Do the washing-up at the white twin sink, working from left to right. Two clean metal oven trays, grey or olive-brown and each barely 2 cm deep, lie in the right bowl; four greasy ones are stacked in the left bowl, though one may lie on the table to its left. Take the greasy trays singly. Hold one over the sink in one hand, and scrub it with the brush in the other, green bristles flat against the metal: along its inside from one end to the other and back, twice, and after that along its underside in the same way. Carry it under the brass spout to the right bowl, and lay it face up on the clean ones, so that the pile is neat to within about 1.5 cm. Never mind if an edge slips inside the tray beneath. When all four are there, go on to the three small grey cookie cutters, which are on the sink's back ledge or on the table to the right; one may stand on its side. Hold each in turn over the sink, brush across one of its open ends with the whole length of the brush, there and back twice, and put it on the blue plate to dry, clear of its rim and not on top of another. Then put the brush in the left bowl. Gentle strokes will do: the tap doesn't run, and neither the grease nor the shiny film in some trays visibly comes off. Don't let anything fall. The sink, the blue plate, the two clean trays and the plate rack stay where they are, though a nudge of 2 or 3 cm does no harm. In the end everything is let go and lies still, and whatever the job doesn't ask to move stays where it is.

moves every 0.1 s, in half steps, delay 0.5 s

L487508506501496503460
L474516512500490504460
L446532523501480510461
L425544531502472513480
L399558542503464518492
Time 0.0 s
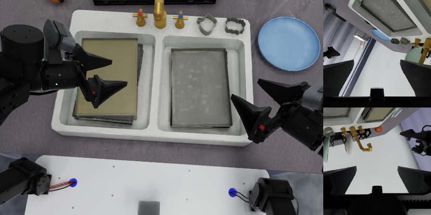C571 R538620301432532566427458446088 L482639320587543524458540581088

L385566547501460522500
L378570550501458524500
L378570550503458523500
L378568550503458523500
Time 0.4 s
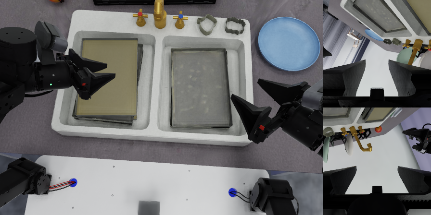C571 R538620301432532566427458446088 L473644325581546535446538575036

L379564552504458524500
L383562553504460524500
L384558551505460522500
L390552550506464520500
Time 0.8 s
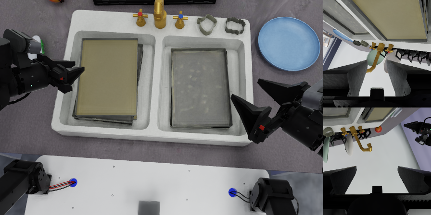C571 R538620301432532566427458446088 L449658335561557555422530555035

L395548548505466519500
L405544545505468519500
L407542541505468519500
L416536538504470517500
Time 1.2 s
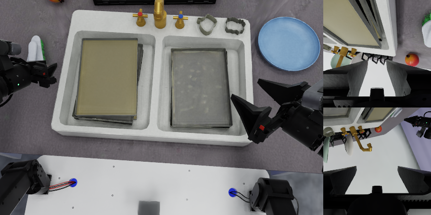C571 R538620301432532566427458446088 L426671344535563569407518531035

L422530535505470515500
L442518525505476510500
L456512518505482508500
L482504510503494502500
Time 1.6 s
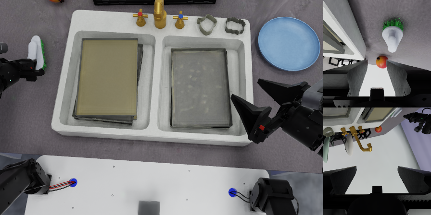C571 R538620301432532566427458446088 L407682352512566575401507510035

L501502503500502500500
L506500501
L504502500
hold
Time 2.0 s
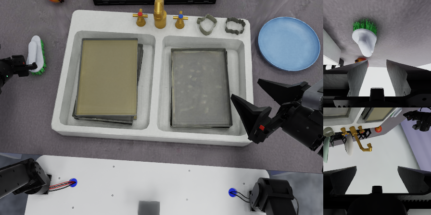C571 R538620301432532566427458446088 L395687357496565576400499495035

hold
hold
hold
hold
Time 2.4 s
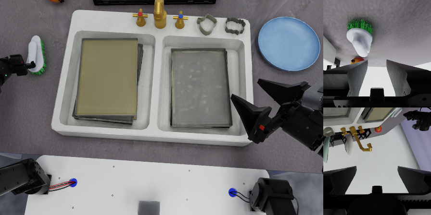C571 R538620301432532566427458446088 L394687358495565576400499494035

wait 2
L509500505
L515500509
L527504517
L530508523
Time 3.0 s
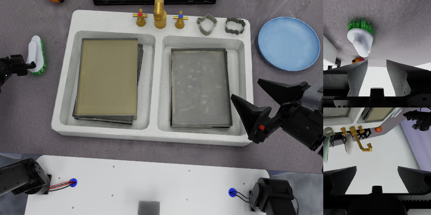C571 R538620301432532566427458446088 L395687358496565576400499495035

L530516528
L522522530
L509524527
L501526522
L495522516
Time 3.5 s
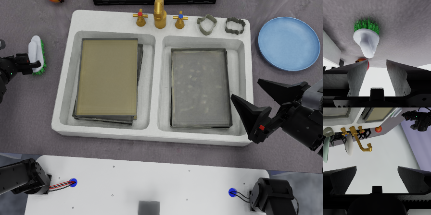C571 R538620301432532566427458446088 L400689360497565576400499497035

L495520511502496501500
L494514506502494501500
L495510504503494499500
L497506501502498501500
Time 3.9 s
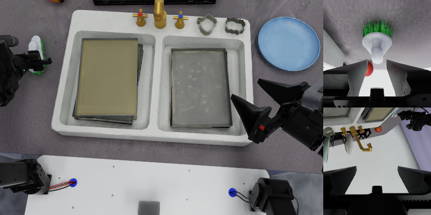C571 R538620301432532566427458446088 L403694365497565576400499497035

L501504498500502500500
L502502497
L502504497
L499504497
